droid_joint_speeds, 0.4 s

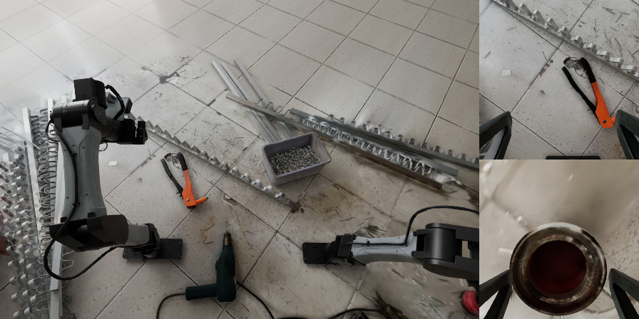R joints -112 112 81 -43 -9 -26, -137 -714 56, 4 -30 -95, -100 -8 -1, 98. L joints 12 78 97 -84 5 10, 276 354 295, 43 1 -90, 2 -100 0, 98. Camera -154 0 911, 50 2 -87, 3 -100 0

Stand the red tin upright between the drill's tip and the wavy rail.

[0.01, 0.08, -0.02, 0.10, 0.00, 0.01, 0.00, 0.00, 0.00, 0.00, 0.00, 0.00, 0.00, 0.00]
